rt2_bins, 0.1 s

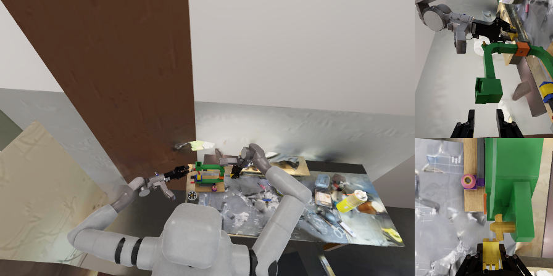R 506 -180 134, -1 25 -97, 100 9 1, 23. L 451 104 251, 52 -85 -10, -14 3 -99, 32. Camera -102 -39 1193, 65 4 -76, 8 -100 2

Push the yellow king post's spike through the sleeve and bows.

0 129 128 128 128 128 128 224 128 128 128 128 128 128 141
